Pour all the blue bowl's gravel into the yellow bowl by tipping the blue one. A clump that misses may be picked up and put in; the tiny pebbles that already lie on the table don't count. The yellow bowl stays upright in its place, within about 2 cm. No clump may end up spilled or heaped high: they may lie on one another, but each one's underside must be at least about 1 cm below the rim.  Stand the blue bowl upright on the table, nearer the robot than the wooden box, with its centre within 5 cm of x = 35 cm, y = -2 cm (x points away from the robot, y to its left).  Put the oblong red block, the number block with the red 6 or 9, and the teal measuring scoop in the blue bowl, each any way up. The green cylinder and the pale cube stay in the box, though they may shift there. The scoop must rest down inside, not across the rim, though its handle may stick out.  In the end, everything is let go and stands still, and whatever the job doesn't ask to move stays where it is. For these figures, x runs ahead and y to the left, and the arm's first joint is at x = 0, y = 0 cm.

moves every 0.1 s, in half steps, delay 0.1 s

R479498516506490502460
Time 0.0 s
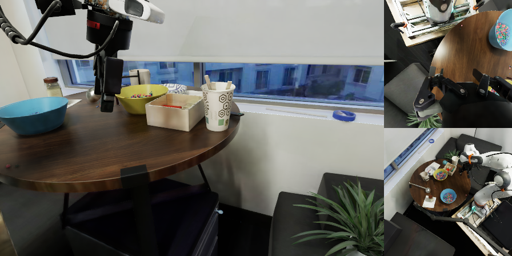C524 R455535353471596499454487588089e381426292

R459496530512480502460
R438492547518470504460
R425488558524464505461
R418486561526462503471
R418484560528462504480
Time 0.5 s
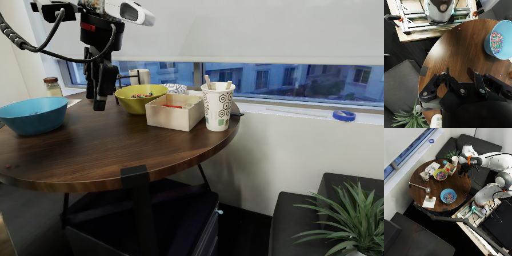C524 R446534361468595501440479577050e380426290

R418486560530462505489
R421486558530462505500
R420488560531462503500
R420488560529462502500
R420488560529462502500
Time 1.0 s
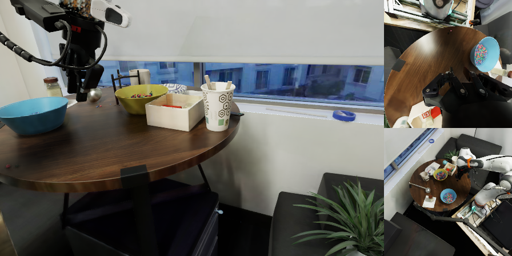C524 R432533371464593506425467556039e379428285

R422488561528462504500
R446490544523474502500
R449498539520478503500
R453504534518480502500
R453506534518480502500
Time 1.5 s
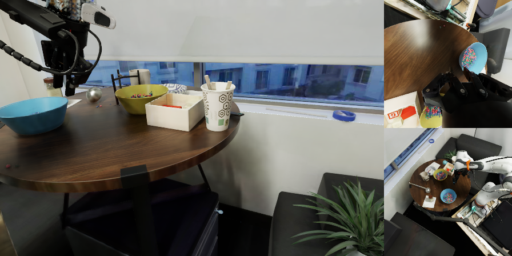C524 R421532379460591510417459538039e380428282

R464504527515486501500
R473510522513492500500
R479514518510496502500
R480518514508496501500
R483518513506498500500
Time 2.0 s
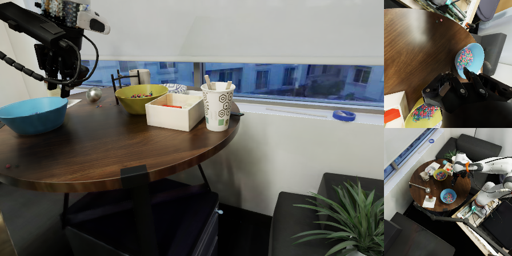C524 R416534382459590511415457531039e380428282

R484516513506498500500
R484516515506498500500
R486516516506498500500
R486516516506498502500
R491512514506498502500
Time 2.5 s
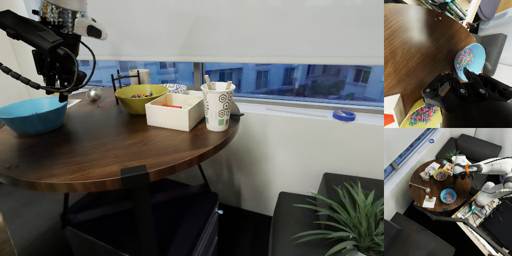C524 R414537382459590512415457530039e381428282

R493508512
R495504513
R497502514
R497502514
R498502512
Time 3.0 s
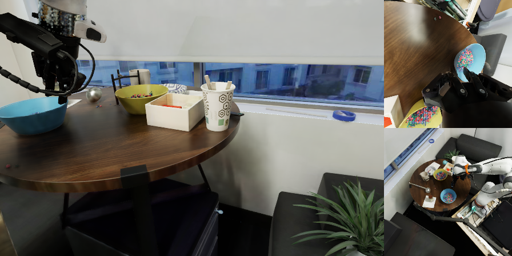C524 R413538383459590512415457529039e381428283

R497502509
R498502506
hold
hold
hold
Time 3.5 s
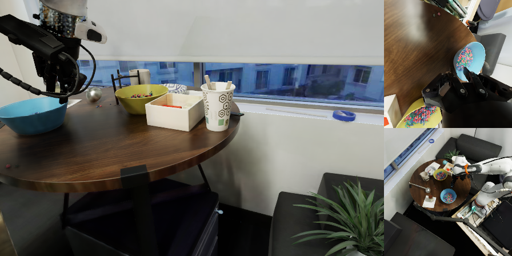C524 R413538384458590513415456528039e382428283

hold
R492520505
R481542510
R475556510
R471562509
R474560507
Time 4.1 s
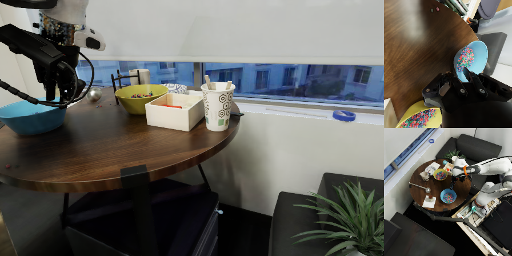C524 R410544386458590514415456528039e383427286

R476558508
R485540505
R492522504
R497508501500500500462
R499500502500500500462
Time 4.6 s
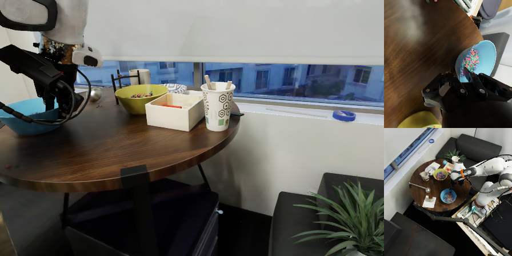C524 R407552386458590513415456528037e386426291

R499498502501500498464
R499498502501500498473
R499498502500500500482
R500498500500500500492
hold
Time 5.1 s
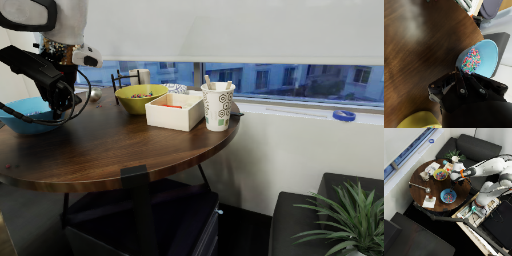C524 R407552387458590513414456528004e385426291

hold
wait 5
R502462501
R504426501
R511390504
R521368501
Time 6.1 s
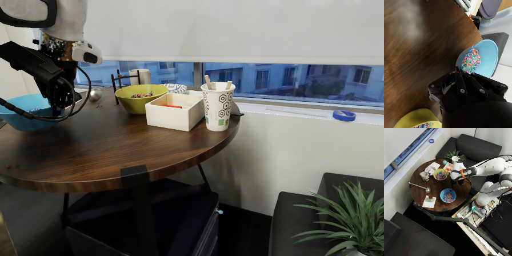C524 R406546388458589514415455527004e384426288

R533366502
R542372501
R534414495494502498496
R524452492494502500496
R514482486491502501496
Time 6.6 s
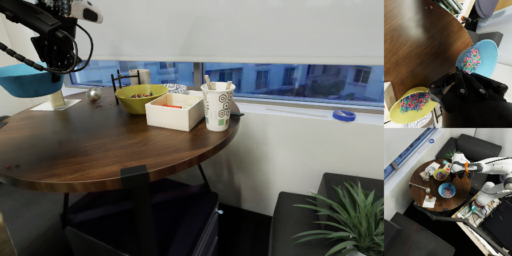C524 R411526392458589517414455525004e381428282

R511496483491502501496
R511498483491502501496
R510498484492502499496
R509496488494502500496
R507496494
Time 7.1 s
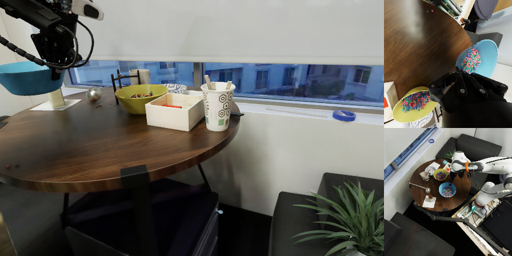C524 R412526390458590514414456527004e381428282

R503496499
hold
hold
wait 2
R528500506
R555500512
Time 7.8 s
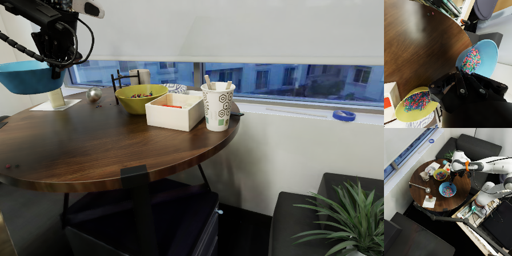C524 R413525389458590514414456528004e381428283

R580498519
R594498522
R597498525498496499496
R597498527499494497496
R594496528498494495496
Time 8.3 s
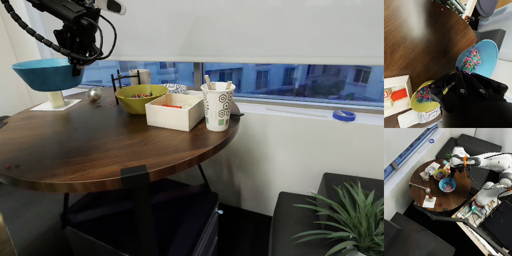C524 R429524392460591514415458531004e386426290

R594494528498492495496
R595492526498492493496
R595490526499492491496
R595490526498492489496
R592488527498492489496
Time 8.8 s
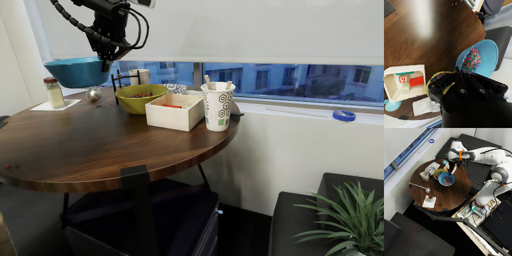C524 R446522396465593512413463532004e393425301

R592486527497492486496
R594484528495492483496
R594484528496492482496
R592482527494494481496
R592482527495494479496
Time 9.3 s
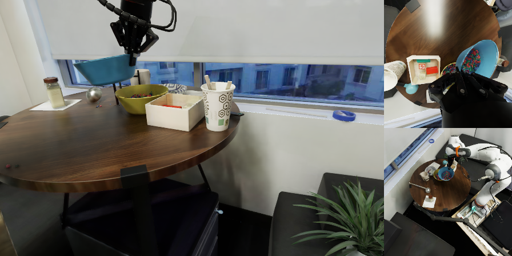C524 R464519399476597508409475532004e398426310

R594480528493494478496
R595480531494496476496
R595480533494496476496
R596480535494498476496
R598480536494498475496
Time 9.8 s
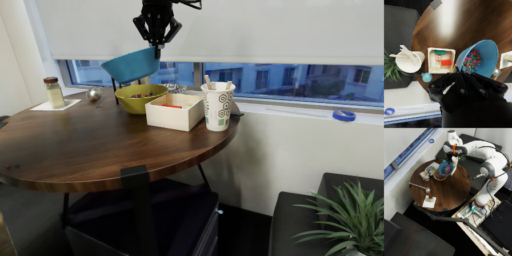C524 R481516402490599502406490532004e403427317

R598482540493498472496
R599484543493498468496
R586490551491498460496
R573496557489498453496
R532494557489496449496
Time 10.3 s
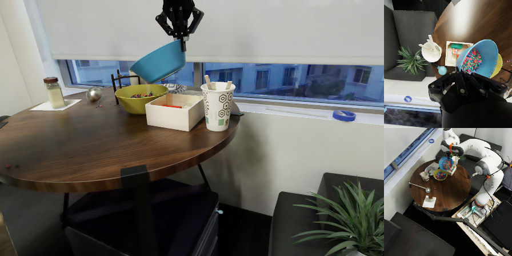C524 R499513405511599493406513532004e406430324

R497488554489496449496
R468482548489494449496
R448478538490494447496
R435476532491492448496
R426474526491492450496
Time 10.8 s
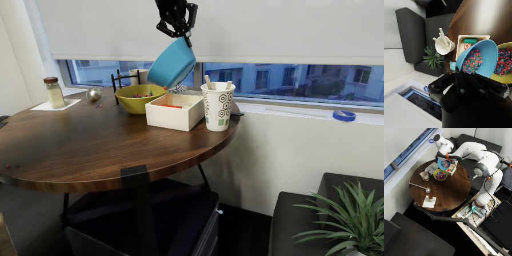C524 R498510412544588480417548528004e403430326

R420474522493492450496
R417474518490492452496
R416476514488492453496
R418478515487492455496
R425482513487492459496
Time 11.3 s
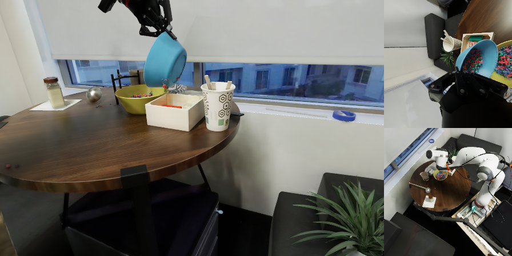C524 R487505417570566474437575522004e398429326

R429488512488492464496
R440492512490494469496
R446498512491494473496
R452502514491494478496
R457506514490494479496
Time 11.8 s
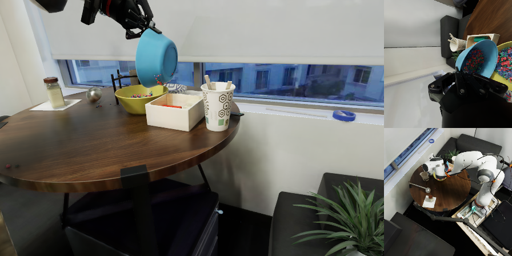C524 R478502418583548471455588517004e395429328

R457506514490494479496
R456506516490494479496
R454508515489494479496
R451508516489494479496
R453512517490494481496
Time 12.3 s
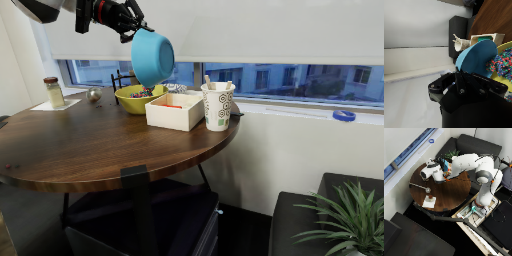C524 R472500420589534469469594513004e394430332

R456514516489494483496
R462514516490494486496
R470514512493494491496
R472514513492494493496
R472512513492494493496
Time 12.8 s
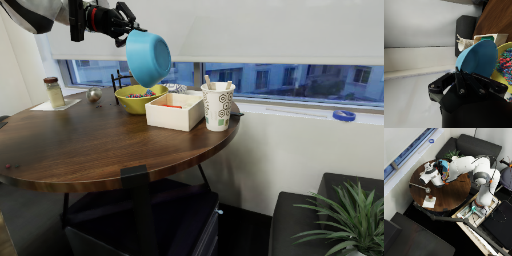C524 R468500421592523468478597510004e393432336

R469512514493494491496
R467512514493494491496
R472514513493494495496
R477514511494496498496
R482514508494496500496
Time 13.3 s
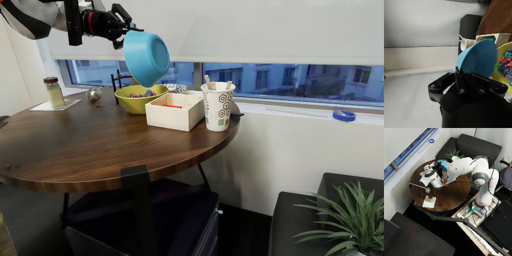C524 R465500422593517468484598508004e392433338

R486512510495496502496
R486512510495494502496
R484514509495494502496
R486512508495496502496
R490510505495496502496
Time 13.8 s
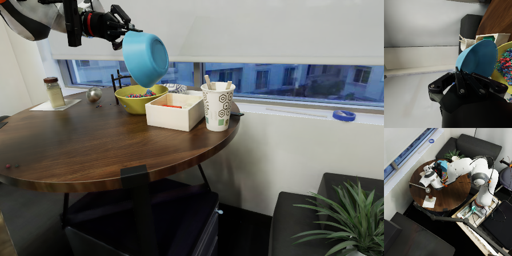C524 R464501423593517469484599507004e392433339

R496506500
hold
hold
hold
hold
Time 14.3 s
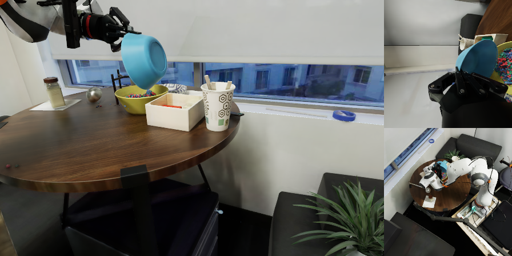C524 R463502423594517469484599505004e392433339

hold
hold
hold
hold
hold
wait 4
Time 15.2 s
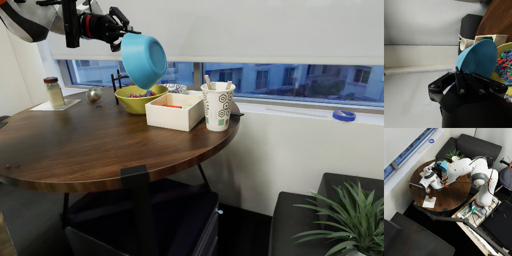C524 R463502423594517469484599505004e392433339

hold
hold
hold
hold
hold
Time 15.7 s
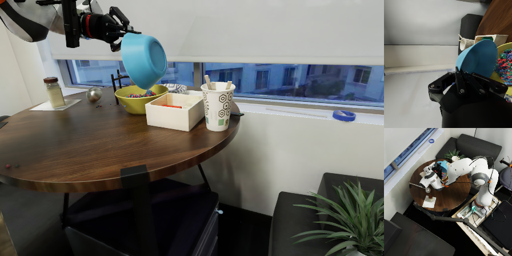C524 R463502423594517470483598505004e392432337

hold
R506500485504500512496
R512502468510500525496
R517502447513502539496
R519500430516502549496
R518498421519502554496
R513498419518502556496
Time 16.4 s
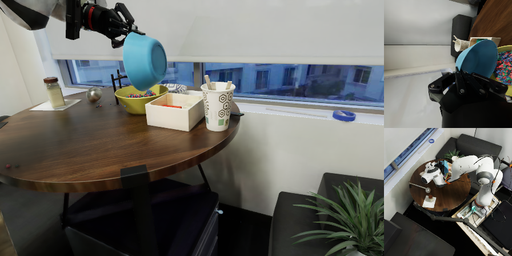C524 R468502417588538472463592511004e392429327

R511502419518502556496
R507506422519502554496
R507512424519502554496
R503514427518502556496
R501522428518500556496
